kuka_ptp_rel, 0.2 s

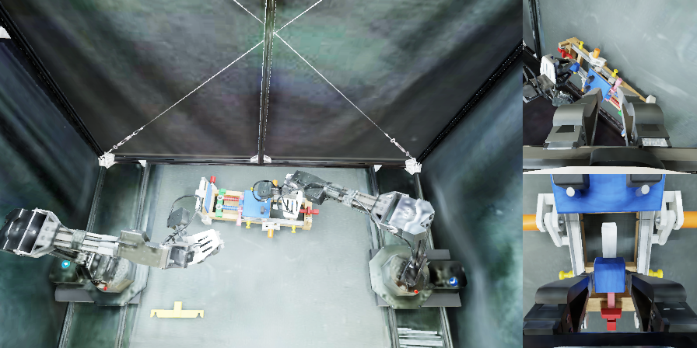R joints -33 19 5 2 64 -26, 223 -102 77, 0 2 -100, 99 -10 0, 33. L joints -8 -21 28 28 59 -131, 34 123 244, 34 -47 -82, -29 77 -56, 17. Camera -215 28 1236, 44 -2 -90, 1 -100 3

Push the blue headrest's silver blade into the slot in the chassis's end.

R: PTP_REL {A1 0.08, A2 0.23, A3 -0.27, A4 0.00, A5 0.03, A6 0.05}
R: GRIP(20.1)
L: GRIP(17.6)
